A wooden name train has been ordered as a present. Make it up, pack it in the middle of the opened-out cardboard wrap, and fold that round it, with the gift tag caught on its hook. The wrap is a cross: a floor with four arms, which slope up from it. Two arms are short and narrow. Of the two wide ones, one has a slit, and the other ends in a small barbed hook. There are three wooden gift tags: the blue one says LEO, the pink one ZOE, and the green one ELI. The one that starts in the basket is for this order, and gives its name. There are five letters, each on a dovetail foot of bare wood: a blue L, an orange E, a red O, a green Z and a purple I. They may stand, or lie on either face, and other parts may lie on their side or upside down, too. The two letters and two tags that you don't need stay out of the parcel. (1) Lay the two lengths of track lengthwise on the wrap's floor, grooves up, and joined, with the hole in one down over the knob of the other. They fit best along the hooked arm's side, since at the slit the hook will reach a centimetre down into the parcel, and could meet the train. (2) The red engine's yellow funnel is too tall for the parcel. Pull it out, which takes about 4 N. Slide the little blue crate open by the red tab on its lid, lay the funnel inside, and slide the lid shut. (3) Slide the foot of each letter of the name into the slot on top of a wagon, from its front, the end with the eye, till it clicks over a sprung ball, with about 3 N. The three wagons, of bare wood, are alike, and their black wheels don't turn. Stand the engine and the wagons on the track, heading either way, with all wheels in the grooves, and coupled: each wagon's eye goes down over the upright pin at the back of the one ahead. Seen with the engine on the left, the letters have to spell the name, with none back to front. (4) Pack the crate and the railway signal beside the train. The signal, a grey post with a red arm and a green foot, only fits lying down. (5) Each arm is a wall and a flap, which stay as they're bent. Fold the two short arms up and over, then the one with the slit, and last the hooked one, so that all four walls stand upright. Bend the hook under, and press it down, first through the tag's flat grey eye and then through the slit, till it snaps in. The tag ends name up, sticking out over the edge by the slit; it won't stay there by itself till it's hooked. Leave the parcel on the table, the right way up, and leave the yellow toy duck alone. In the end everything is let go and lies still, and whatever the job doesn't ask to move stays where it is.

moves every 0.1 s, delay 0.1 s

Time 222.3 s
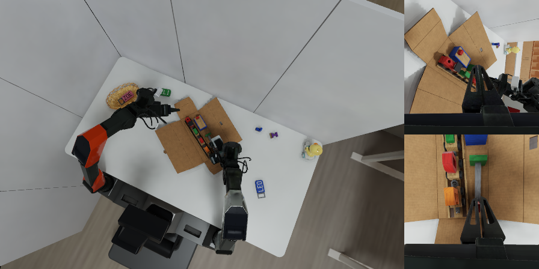C578 R518764288471577557589500545002 L475741331582555518558423472000

R520472430512512501500 L468553545520519505500
R518490435507511501500 L473553537514515504500
R515502443504509502500 L478550529509512503500
R510506461502507501500 L486537518504508501500
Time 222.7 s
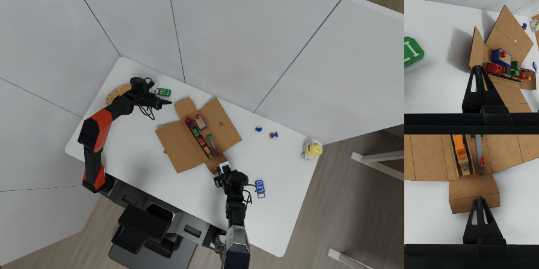C578 R525760264478571567595499532000 L463760346582556511550440438000

R506507474501505501500 L492527511500504501500
R502501490 L497513505
R501500496 L500502502
R501497500 L500498500
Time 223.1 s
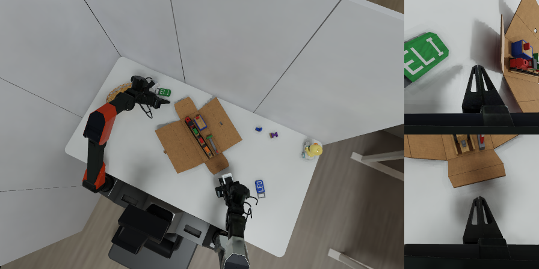C578 R527764255481571568596500527000 L460771350581558507547441434000

R501498500
L500498500
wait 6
R498505505 L508501498
R496510510 L516503496
R494514512 L520504495
